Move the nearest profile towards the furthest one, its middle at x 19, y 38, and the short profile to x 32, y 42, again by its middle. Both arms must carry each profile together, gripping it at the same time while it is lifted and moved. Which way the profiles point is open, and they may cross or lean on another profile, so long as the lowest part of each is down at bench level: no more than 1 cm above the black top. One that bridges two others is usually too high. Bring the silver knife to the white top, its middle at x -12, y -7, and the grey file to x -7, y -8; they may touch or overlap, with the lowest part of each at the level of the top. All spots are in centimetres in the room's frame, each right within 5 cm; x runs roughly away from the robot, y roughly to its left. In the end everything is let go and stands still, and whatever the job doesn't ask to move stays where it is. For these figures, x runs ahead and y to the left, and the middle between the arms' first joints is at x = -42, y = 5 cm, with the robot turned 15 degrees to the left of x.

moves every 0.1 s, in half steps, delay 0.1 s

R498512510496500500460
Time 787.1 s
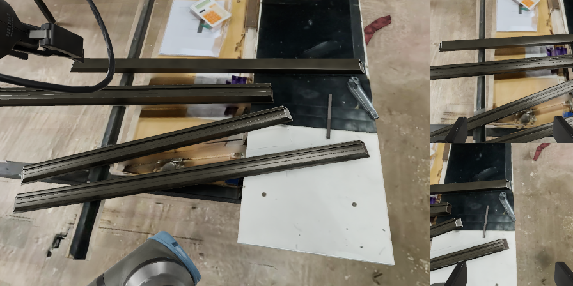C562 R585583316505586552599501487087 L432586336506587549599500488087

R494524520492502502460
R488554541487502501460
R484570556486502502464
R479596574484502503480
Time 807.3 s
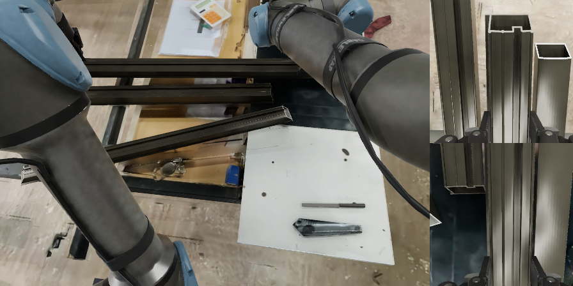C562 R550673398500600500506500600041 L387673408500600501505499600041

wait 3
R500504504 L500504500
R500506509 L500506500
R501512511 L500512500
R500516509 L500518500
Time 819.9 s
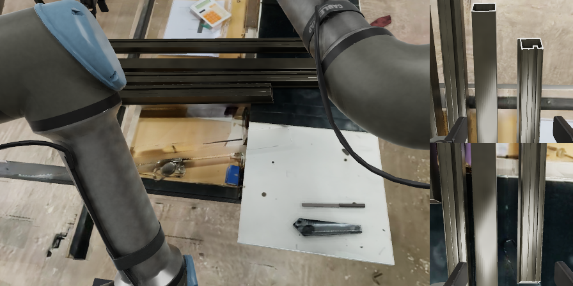C562 R547653422500600500506500600087 L407653431500600500506500600087

hold
hold
hold
hold
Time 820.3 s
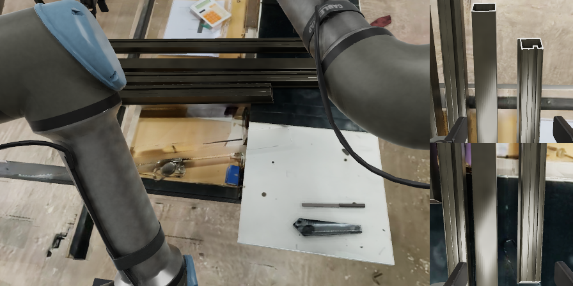C562 R547653422500600500506500600087 L407653431500600500506500600087

done
